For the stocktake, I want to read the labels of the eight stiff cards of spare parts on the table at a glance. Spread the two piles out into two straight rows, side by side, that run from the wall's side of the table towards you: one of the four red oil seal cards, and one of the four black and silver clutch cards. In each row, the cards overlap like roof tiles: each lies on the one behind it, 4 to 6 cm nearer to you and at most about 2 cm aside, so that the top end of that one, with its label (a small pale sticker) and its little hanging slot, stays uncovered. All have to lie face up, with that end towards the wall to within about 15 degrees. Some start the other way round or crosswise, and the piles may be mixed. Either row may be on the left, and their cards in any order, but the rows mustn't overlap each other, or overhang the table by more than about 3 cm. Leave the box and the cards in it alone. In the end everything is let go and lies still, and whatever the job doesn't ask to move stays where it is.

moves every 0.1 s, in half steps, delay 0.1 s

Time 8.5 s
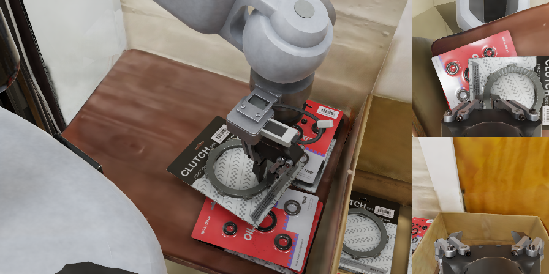C553 R609606307521558579596500474090e530564184 L525669353500600500422500562013e452564398

L463502545500522500490
L453504563500522500490
L470504535501514501490
L487502510501546501490e492490500
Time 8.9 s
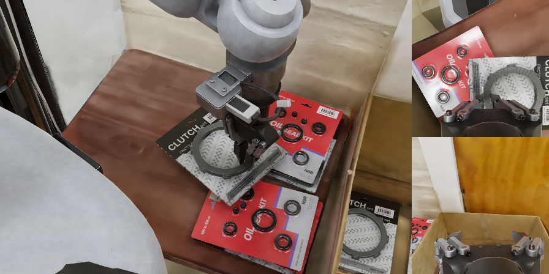C553 R609606307521558579596500474090e530564184 L518670362500600501431500572013e444563402

L499500499499588501490e501498499
L499500501500600503490
L500500500499598501490
L473498535506568503490
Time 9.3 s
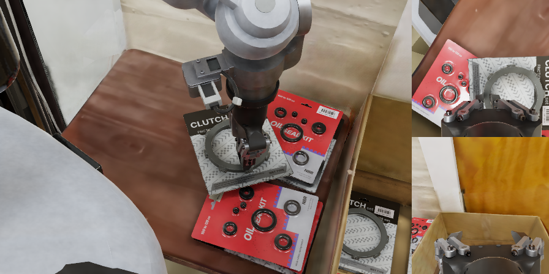C553 R609606307521558579596500474090e530564184 L520670360503600498485502599013e445553395

L440498573507556507490e515352373
L418496599507546510490e479406425
L433496575506526509490e479446459
L450500558504514504490
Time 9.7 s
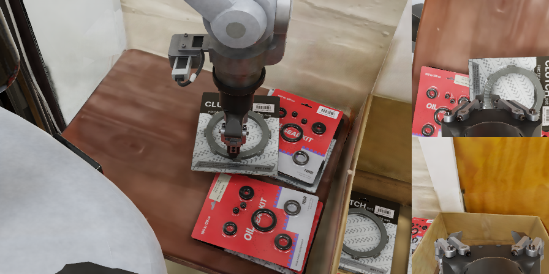C553 R609606307521558579596500474090e530564184 L513670370501600500513500599013e447534381

L457504548501520501490
L449504559499520501490e462492510
L467504532499512501490e494478480
L469512539503512503490
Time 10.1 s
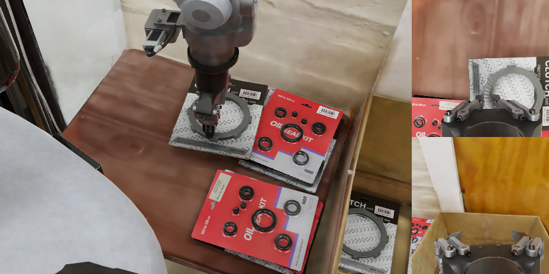C553 R609606307521558579596500474090e530564184 L504671381500600501526499596013e440533383

L463526545501522501490
L457532548501520501490
L467536532500512503490e510504501
L477542523499506501490e521508499
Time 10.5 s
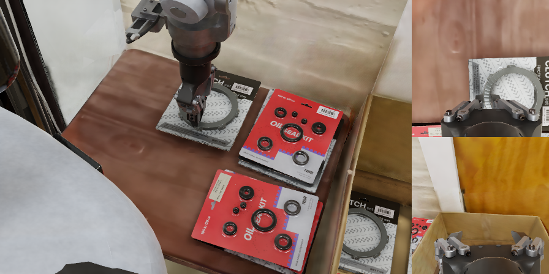C553 R609606307521558579596500474090e530564184 L499675388501600502539498592013e439533384

L482536518
L489528511
L497518506
L497514506
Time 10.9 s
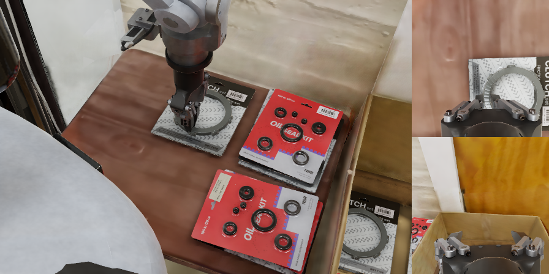C553 R609606307521558579596500474090e530564184 L496682390500600501541499591013e442535385

L499506504503500500515
L499502504503500500515
L497500500501500501512
hold
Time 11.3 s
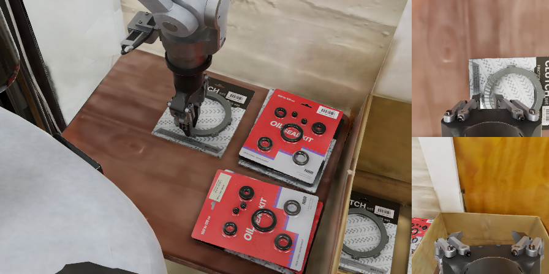C553 R609606307521558579596500474090e530564184 L496683391500600502541498591025e442536385

hold
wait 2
L499458499497500500500
L500414497493500499500
L506434506
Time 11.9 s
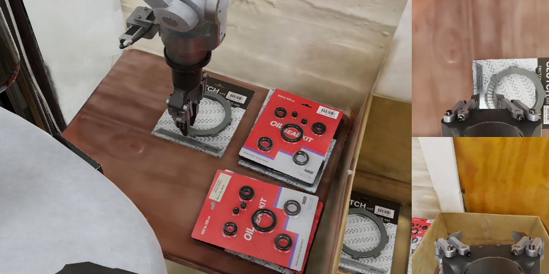C553 R609606307521558579596500474090e530564184 L495675390499600499541501591026e440533383

L507478507
hold
hold
L514492475500490500507
L530482451500478500507
